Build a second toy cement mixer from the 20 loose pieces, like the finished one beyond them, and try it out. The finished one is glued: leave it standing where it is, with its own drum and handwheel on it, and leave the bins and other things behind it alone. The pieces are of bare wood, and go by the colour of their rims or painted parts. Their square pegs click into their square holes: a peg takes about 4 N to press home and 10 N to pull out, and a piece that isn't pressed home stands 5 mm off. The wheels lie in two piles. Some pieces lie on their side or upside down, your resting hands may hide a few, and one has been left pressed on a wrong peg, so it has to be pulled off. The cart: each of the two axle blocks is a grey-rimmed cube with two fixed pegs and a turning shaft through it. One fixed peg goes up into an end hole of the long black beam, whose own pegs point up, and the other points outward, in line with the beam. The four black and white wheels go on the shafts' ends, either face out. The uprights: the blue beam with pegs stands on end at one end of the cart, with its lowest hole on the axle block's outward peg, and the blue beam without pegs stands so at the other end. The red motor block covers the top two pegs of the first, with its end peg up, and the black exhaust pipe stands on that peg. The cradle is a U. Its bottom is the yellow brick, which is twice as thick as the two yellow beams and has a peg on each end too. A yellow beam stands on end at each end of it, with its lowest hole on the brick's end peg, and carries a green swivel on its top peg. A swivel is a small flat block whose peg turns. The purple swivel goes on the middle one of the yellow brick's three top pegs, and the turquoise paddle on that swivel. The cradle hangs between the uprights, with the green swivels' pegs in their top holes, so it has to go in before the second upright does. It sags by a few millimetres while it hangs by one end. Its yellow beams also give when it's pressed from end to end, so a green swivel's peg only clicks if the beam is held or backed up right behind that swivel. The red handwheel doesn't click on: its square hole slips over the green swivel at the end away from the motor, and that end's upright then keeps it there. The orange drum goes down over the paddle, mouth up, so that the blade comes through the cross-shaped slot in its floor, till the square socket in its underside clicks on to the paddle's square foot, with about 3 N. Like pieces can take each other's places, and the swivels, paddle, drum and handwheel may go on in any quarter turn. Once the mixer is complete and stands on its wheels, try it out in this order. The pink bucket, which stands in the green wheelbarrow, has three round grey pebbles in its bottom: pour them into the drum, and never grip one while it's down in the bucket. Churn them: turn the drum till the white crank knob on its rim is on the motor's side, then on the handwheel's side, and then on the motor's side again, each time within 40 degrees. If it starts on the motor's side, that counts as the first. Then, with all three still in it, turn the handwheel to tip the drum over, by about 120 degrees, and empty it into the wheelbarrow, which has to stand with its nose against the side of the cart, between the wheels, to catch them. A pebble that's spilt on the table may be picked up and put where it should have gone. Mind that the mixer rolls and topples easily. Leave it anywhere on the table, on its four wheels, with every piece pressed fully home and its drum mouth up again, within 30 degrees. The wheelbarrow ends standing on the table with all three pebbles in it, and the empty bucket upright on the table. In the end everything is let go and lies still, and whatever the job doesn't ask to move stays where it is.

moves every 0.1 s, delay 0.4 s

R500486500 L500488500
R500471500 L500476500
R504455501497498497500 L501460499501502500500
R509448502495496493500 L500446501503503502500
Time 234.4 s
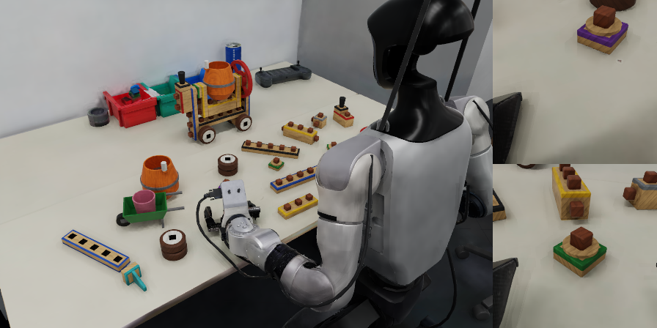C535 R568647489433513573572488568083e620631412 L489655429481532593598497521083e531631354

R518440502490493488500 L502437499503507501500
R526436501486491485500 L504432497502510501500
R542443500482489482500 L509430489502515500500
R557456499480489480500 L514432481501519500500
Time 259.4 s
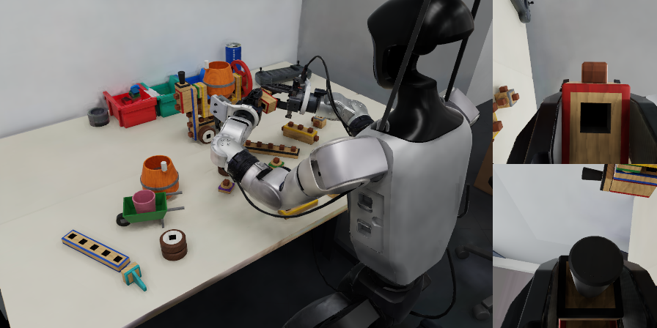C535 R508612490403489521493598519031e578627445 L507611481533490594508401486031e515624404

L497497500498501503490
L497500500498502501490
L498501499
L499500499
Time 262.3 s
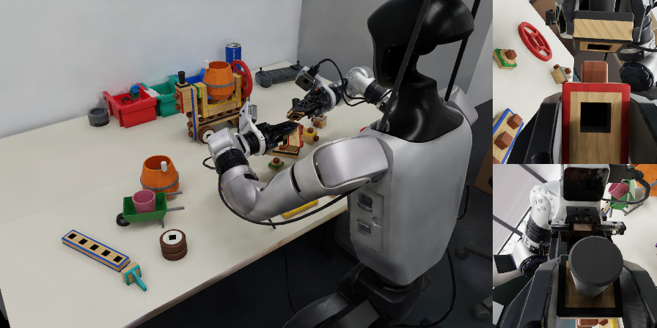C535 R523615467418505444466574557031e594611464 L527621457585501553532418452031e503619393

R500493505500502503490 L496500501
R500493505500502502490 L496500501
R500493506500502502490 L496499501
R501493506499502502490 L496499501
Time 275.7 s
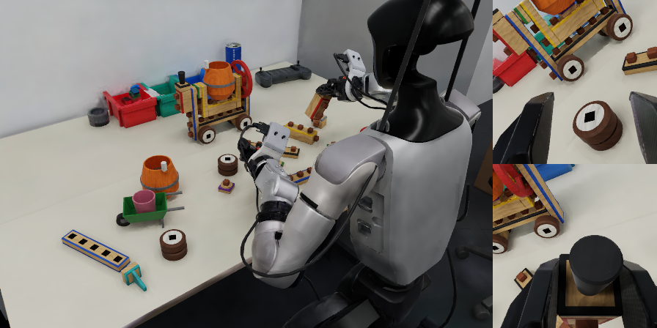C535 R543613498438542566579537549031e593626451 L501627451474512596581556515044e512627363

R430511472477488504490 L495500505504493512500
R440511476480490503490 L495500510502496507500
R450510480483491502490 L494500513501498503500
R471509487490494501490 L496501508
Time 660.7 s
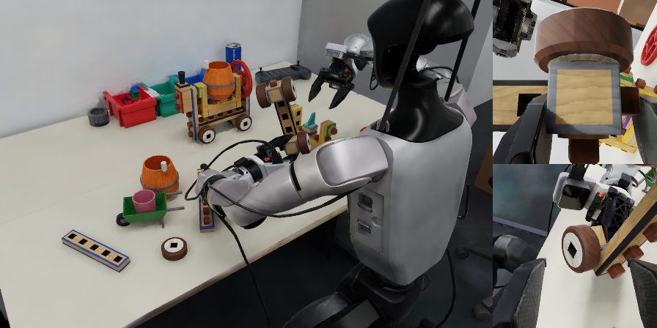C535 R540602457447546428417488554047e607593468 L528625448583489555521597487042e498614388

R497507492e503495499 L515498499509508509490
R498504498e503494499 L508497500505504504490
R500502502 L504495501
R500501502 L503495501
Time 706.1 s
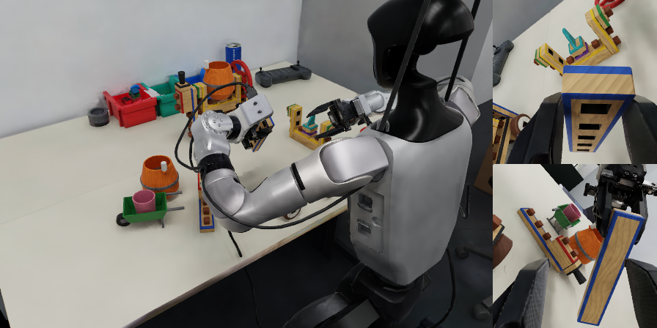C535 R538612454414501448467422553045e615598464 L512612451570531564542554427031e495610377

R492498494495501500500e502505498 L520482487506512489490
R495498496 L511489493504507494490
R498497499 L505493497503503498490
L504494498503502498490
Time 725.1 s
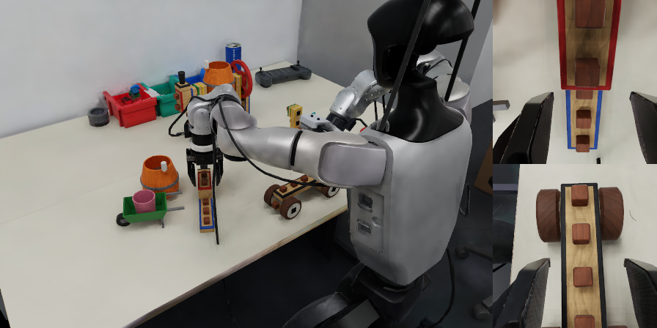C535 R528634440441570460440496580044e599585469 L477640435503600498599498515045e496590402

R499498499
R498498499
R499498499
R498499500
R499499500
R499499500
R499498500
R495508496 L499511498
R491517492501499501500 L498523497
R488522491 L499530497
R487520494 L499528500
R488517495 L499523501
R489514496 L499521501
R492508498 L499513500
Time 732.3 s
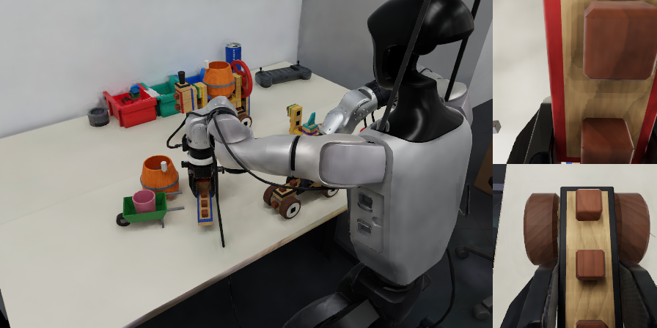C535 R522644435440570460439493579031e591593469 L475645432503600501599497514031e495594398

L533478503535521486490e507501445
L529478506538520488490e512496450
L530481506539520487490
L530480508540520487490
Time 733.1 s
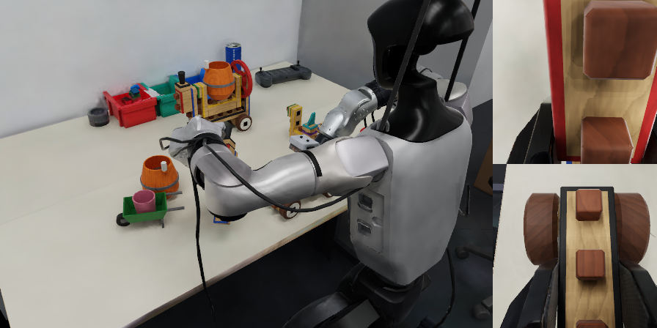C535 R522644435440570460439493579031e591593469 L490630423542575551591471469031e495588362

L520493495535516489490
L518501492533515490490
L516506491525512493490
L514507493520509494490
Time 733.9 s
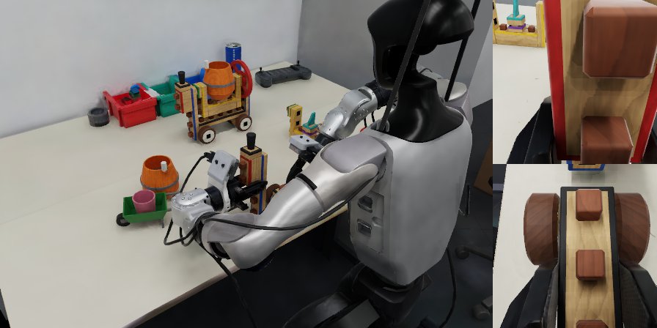C535 R522644435440570460439493579031e591593469 L506630422579507561562491422031e500609358

L502497501
L501497501
L501497500
L501497500
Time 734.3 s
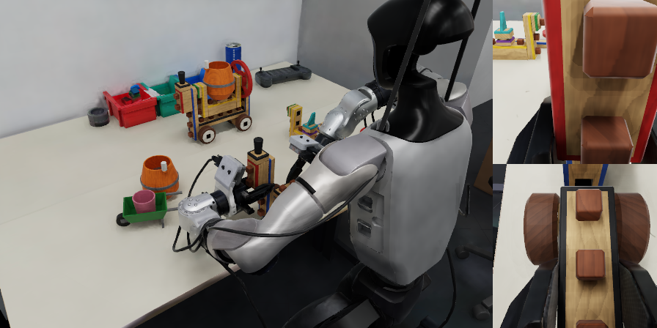C535 R522644435440570460439493579031e591593469 L510632423581503559559496419031e501613360

L500497500
L500497500
L500497500
L500497501
L500497501
L500497501
L500497500
L500497500
L500497500
L500498500
L500498500
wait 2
L504498502
L507498504
L508499504
L507501503
L506502503
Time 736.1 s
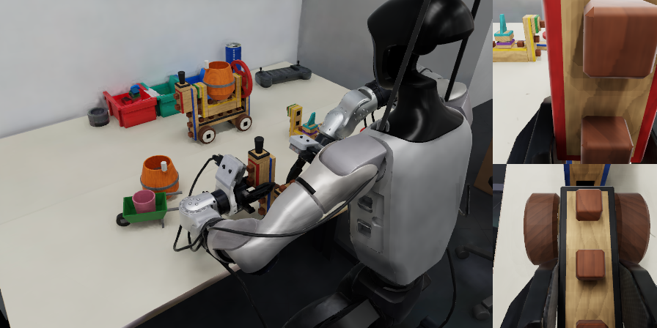C535 R522644435440570460439493579031e591593469 L510631423581502558558497419031e501613360

L506502503
L506502502
L505501501
L504501501
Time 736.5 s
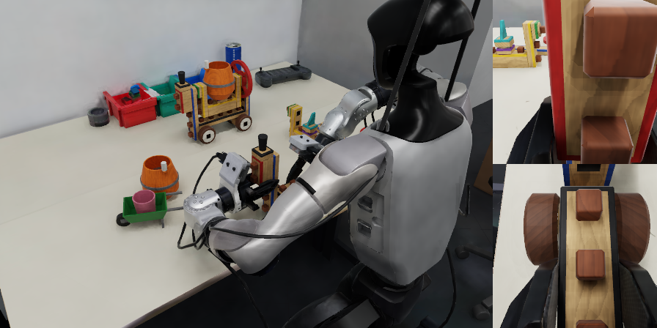C535 R523644435441570460439494579031e591593469 L512630424581501559559497419031e501613359

R499500498 L503501500
R500500498 L503501500
L503501500
R500500498 L503501500
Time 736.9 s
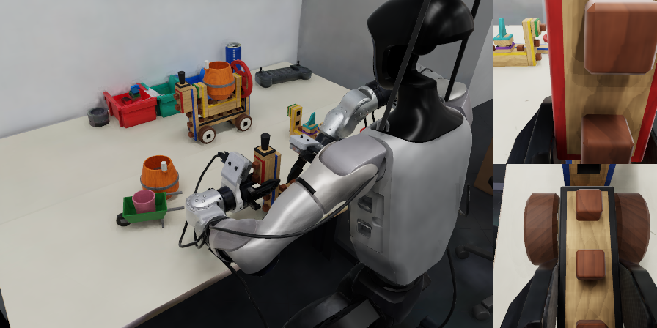C535 R523644435441570460439494579031e591593469 L512630425581502559559497419031e501613359

R500500498 L503500501
R499500498 L503500501
L503501500
L502501499
L500501498501501499490
L499501498
L498502497
L497501498501500499490
L497501498
L497500498
L498500499
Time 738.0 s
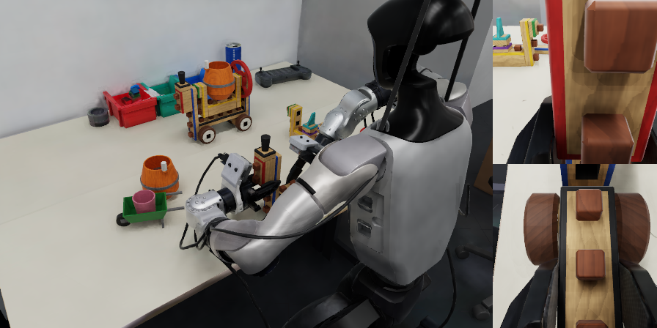C535 R522644435441570460439494579031e591593469 L512631424581501558558497419031e502614360

hold
hold
hold
L501500501
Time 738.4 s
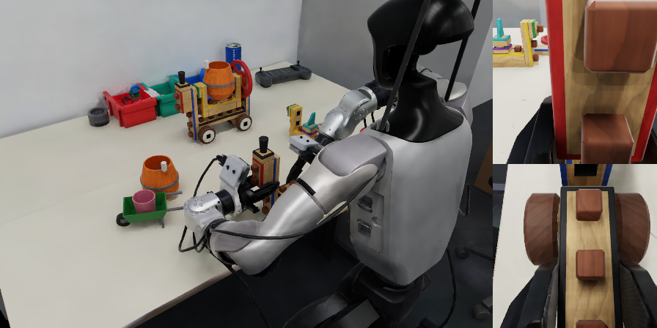C535 R522644435441570460439494579031e591593469 L512631423581500558558497419031e502614360

L503500503
L503500502
L502500501
L502501500
L502501500
L502501500
L502501500
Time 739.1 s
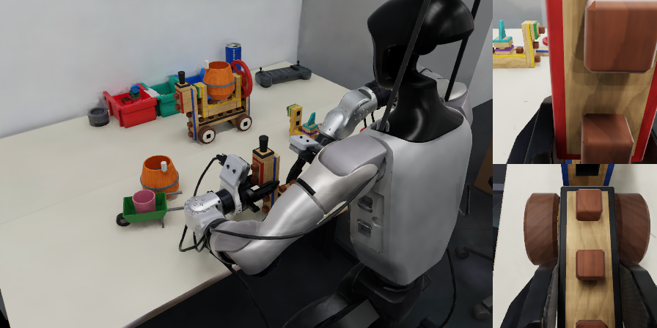C535 R522644435441570460439494579031e591593469 L512631424581500559559497419031e502614360

L502501500
hold
hold
hold
L502500501
L504500503
L503499502
L502500501
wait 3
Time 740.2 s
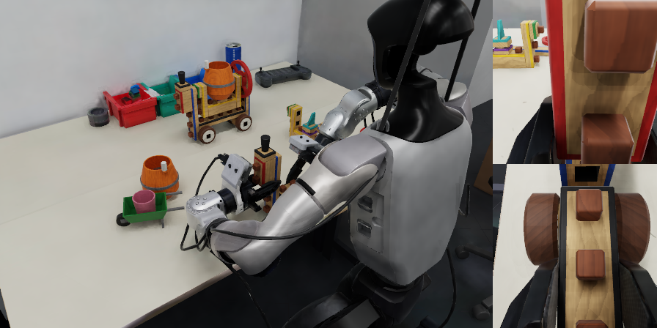C535 R522644435441570460439494579031e591593469 L513631424581500559559497419031e502614360

R499498498 L503499501500501499490
R498497496499499501490 L505498502501501499490
R497496494 L507497503502501498490
R496495492499498502490 L509497504502501498490
R496495493499498502490 L507497503502501498490
R496495494499498502490 L505497502
R496495494499498503490 L505497501
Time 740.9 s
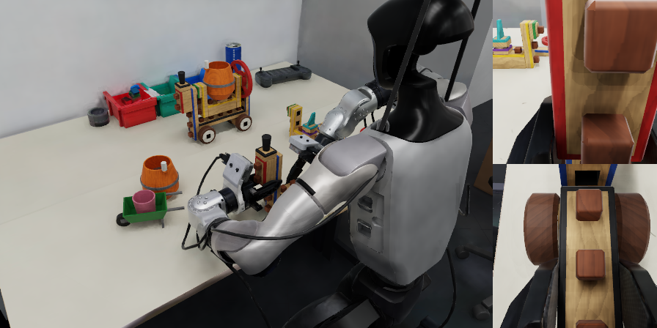C535 R523644435441570460439494579031e591593469 L514631425581500559559497419031e502614360

R496495495499498503490 L504497501
R496495494499498502490 L504497501
R496495494499498502490 L504497501
R496495494499499502490 L504497501
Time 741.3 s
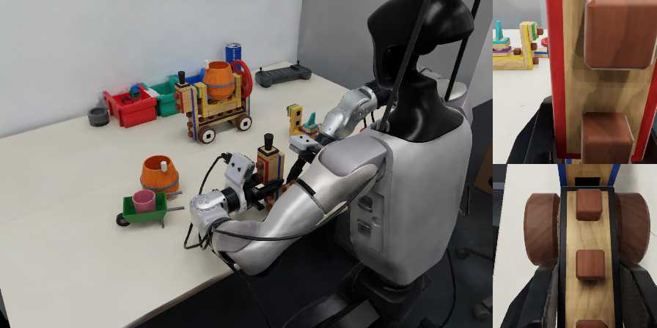C535 R523644435441570460439494579031e591593469 L514631426581499559559497419031e502614360

R496495494499499503490 L504497501
R498498498499500501490 L501499500501501499490
R500501501500501500490 L499500499500500500490
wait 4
R500501501 L498500500
R501503503500501499490 L497501499499499501490
R502504505 L496502499
R504505506501502498490 L495502499
R504504505 L496502499
R504504505 L496502500
R504505506501501498490 L496502500
R503505506 L496502500
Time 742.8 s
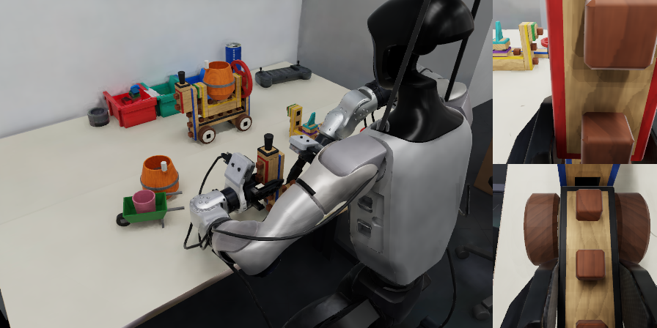C535 R523644435440569459439494579031e591593469 L514631425581499558558497419031e502614360

R503504506501501498490 L496502500
R504504505501501498490 L497502500
R504504506501502498490 L496502500
R503504506502502498490 L496502500
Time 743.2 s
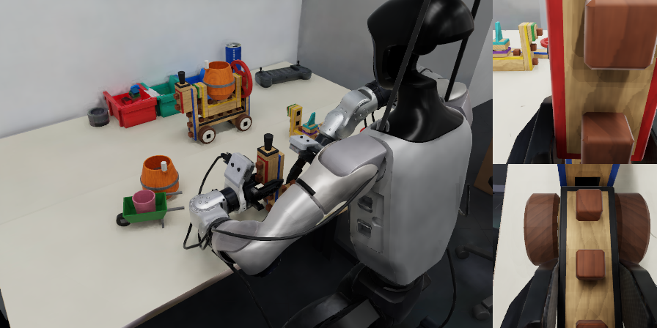C535 R522644435440569459439494579031e591593469 L514631425581499558558497419031e502614360

R504505506501501497490 L496502500
R504505506501501497490 L497502500
R504505505501501497490 L497502500
R503504505502502498490 L497502500
R503504506502502498490 L497502500
R504504505501501497490 L497502500
R504505506501501497490 L497502500
R504505506501501497490 L497502500
R504504505502501498490 L497502500
R503504506502501498490 L497501499
R504504505501501498490 L497501500
R504505506501501497515 L498501500
R504504505501501498515 L498501499
R503504505502502498513 L498501499
R502501502 L498502500
R502501500 L499502500
L499502500
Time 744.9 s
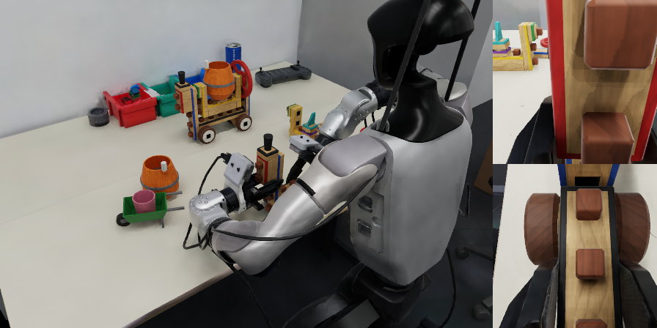C535 R523645435440570460440494580037e591593469 L514631425581499558558497419031e502614360

L499502500
L499502500
L498502500
L498501500
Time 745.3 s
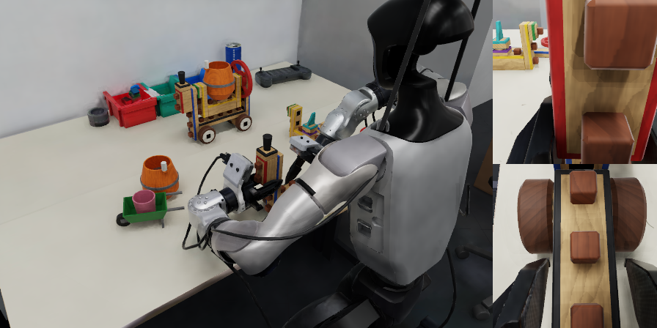C535 R523645436441571462441494580045e592593469 L514631425581499558558497419031e502614360

hold
hold
R507491505
R513483510
R520468517499501500500
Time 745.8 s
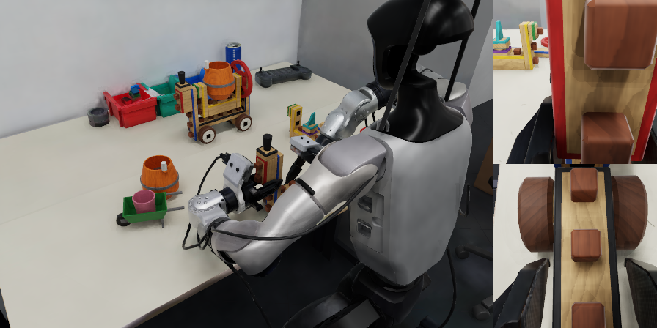C535 R523645436441571462440494580045e593592469 L514631425581499558558497419031e502614360

R522459517499501501500
R517447522499508502500
R509440522499513503500
R504438529498520504500
R503440535498525505500
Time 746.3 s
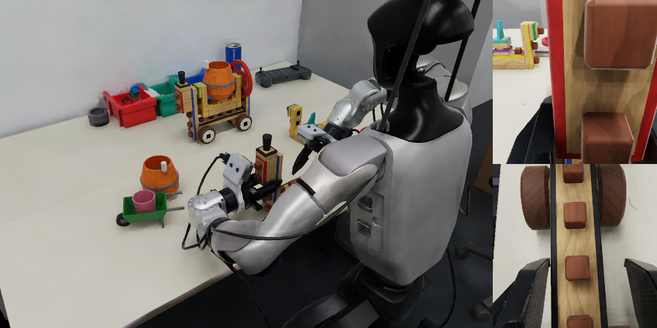C535 R529636444439571465444492582045e600585469 L513631425581500559559497419031e502614360

R504456545498531506500
R503469553499535507500
R504485558499538508500
R503491560500538508500
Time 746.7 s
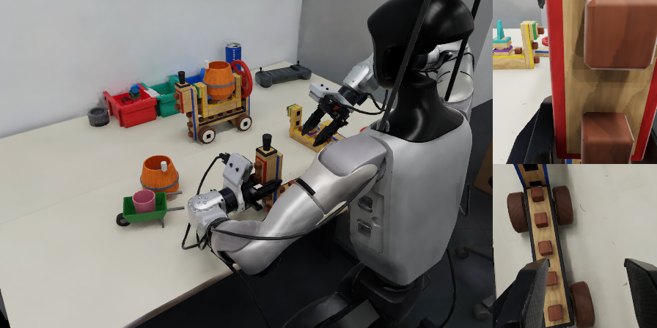C535 R532618452431569476459490590045e610576465 L513631425581500559559497419031e502614360

R504496562500539509500e505510501
R505499563500539509500e500517505
R505504564501539510500
R501503563504539511500
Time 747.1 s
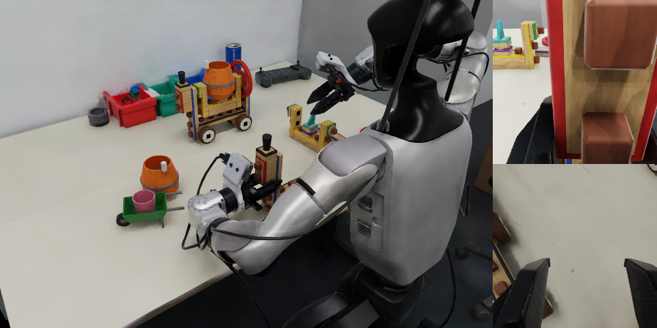C535 R535608471423563507499488599045e616574462 L513631425581500559559497419031e502614360

R501518558504536511500
R503530554504533510500
R505532546505526508500
R505529538505521505500
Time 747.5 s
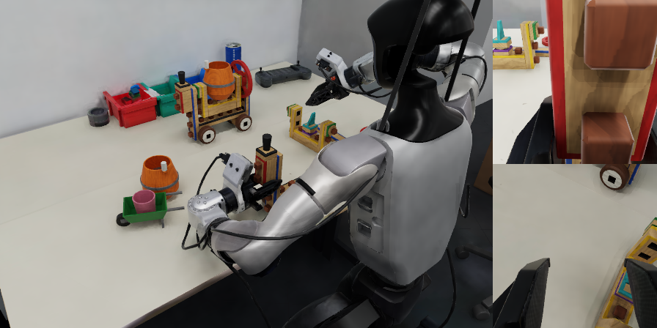C535 R539613491430559540543490590045e616580464 L513631425581500559559497419031e502614360

R504516524504513503500
R502504514503506502500e497512500
R502497507503502501500e500506499
R500495505
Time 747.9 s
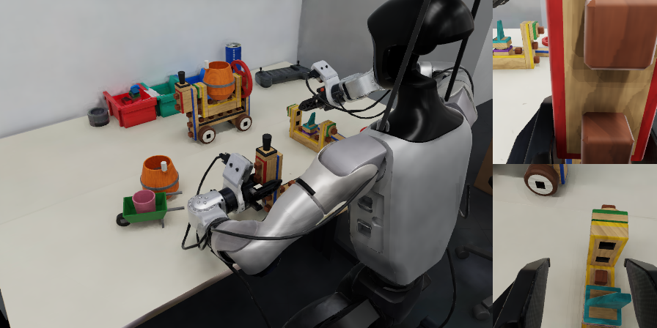C535 R540625505443553563572495569045e612592466 L513631425581500559559497419031e502614360

R500493505503501501500
R500495504
R500496504
R500496503
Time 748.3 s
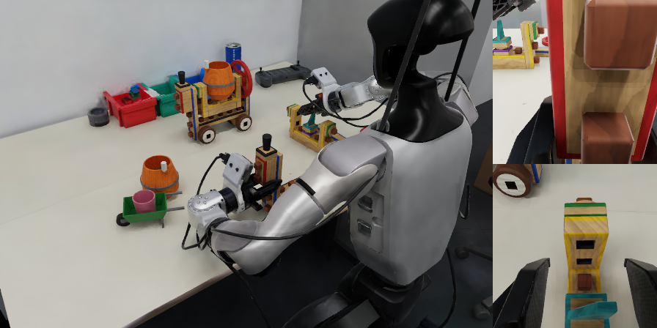C535 R541629509448551568577495563045e610596466 L513631425581500559559497419031e502614360

R500496503
R499496503
R499496503
R499496503
R500496503
R500496503
R500497503
R500497502
R500497502
R500497502
R500497502
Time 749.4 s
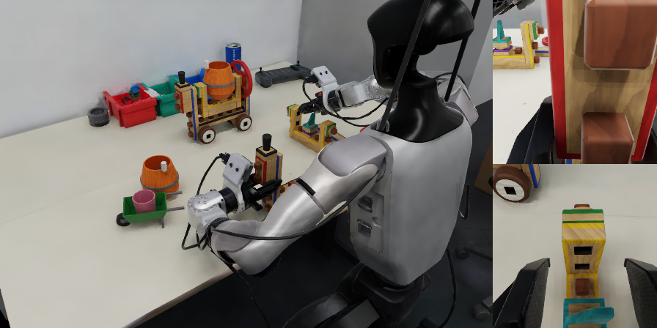C535 R541628510448550569578494563045e610596466 L513631425581500559559497419031e502614360

R500498502
R500498502
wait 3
R494506506
R488512512
R487515515
R490515515
R492513514
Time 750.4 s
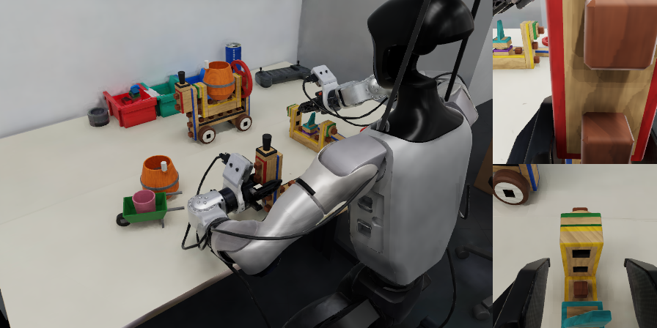C535 R541628510448549570578494562045e610596467 L513631425581500559559497419031e502614360

R492512512
R495507508
R497503503
Re500504499
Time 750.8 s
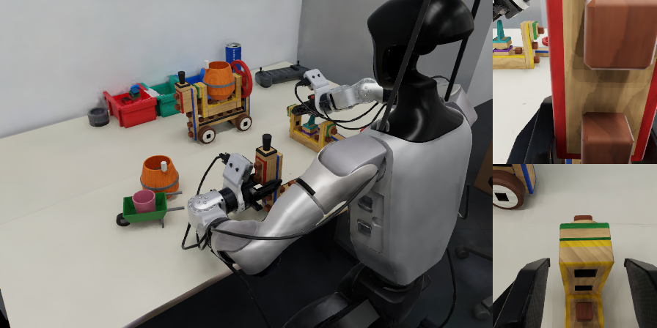C535 R537633515449549570579494562045e604600467 L513631425581500559559497419031e502614360

R498500499e500504499
R498499499
R499498500
hold
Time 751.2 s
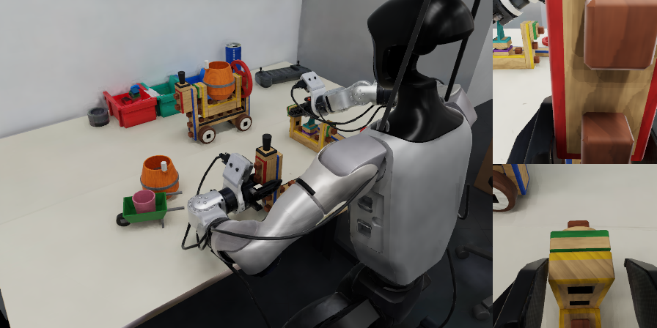C535 R536635517449549571579493561045e602601468 L513631425581500559559497419031e502614360

hold
hold
R499500499501499501460
R499500499501499500460
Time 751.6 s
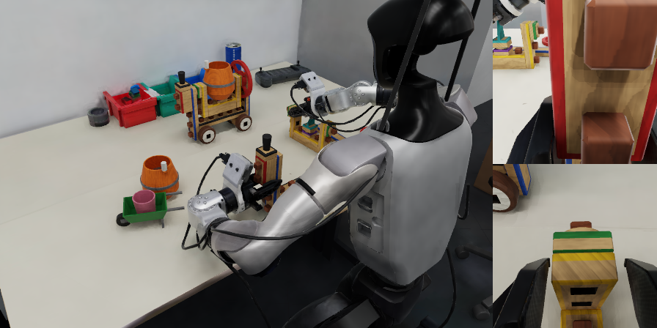C535 R536635518449549571579493561045e602602467 L513631425581500559559497419031e502614360

R499500499500499500468
R499500500500499500469
R499500500500499500469
R500500500500500500470
hold
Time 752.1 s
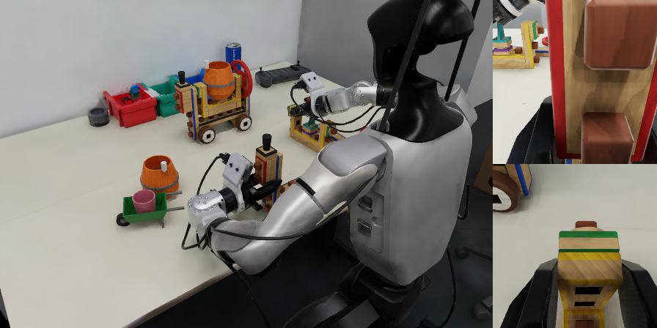C535 R536635517449549571578493562031e602602467 L513631425581500559559497419031e502614360

hold
hold
hold
R499486497500498500490 L500499500
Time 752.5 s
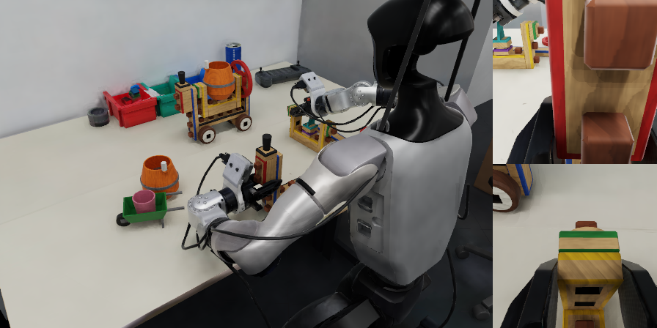C535 R535635517448549570578493562031e603601467 L513631425581500559559497419031e502614360

R499473494500497500490 L500499500
R496469475500486501490
R493473457500477502490
R491478437501467501490
R487480425500461501490
R488480422501459501490e521490493
R489480423501459501490e515492494 Le497494499
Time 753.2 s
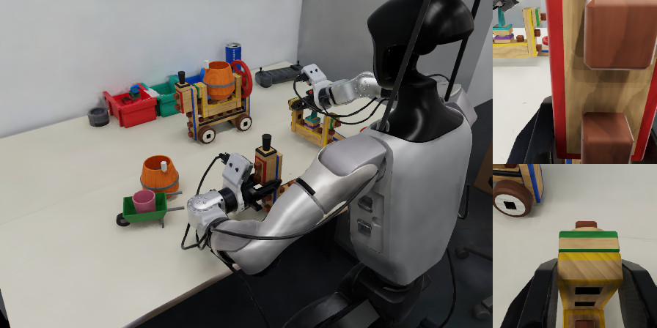C535 R536628514443549566573492568031e606597467 L513631425581500559559497419031e502614360

R490479424502460502490 Le497494499
R492477427502460502490
R493482426502460501490
R495487427502460500490
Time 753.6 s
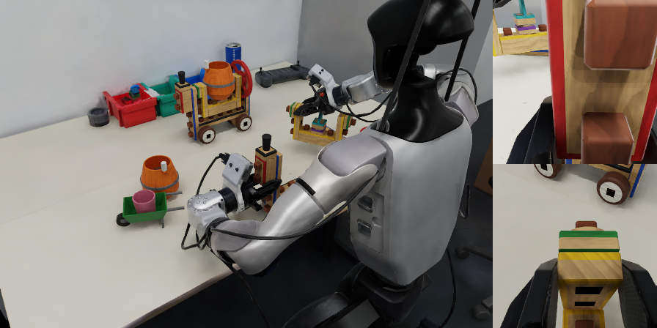C535 R531622490420549535536493593031e614592466 L513631425581500559559497419031e502614360

R496499428502462500490
R496507429501463500490
R497513442501469499490
R497512454501475499490
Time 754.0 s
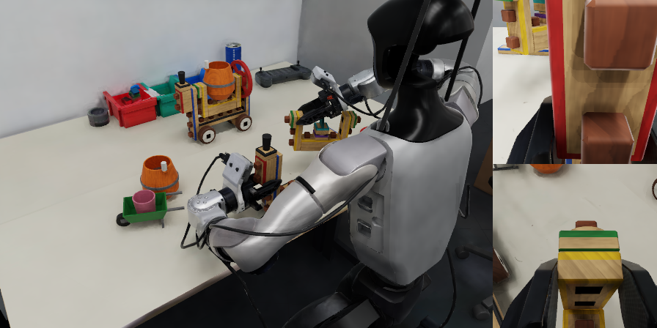C535 R526614461412547489483491598031e614590466 L513631425581500559559497419031e501613360

R493509471501487499490
R489506481500494499490
R492504492 Le498495499
R495503499 Le498495499
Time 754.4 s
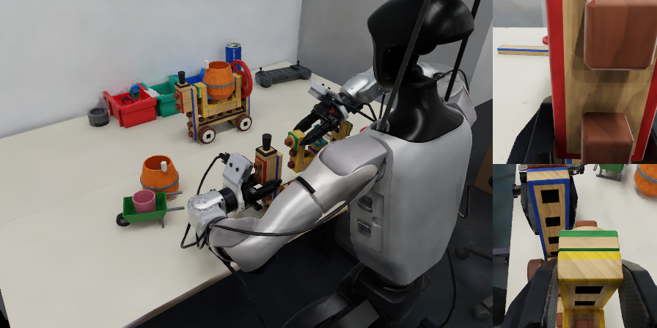C535 R524615440421546459449489585031e607593468 L513631425581500559559497419031e501613360

R499502501
hold
hold
hold
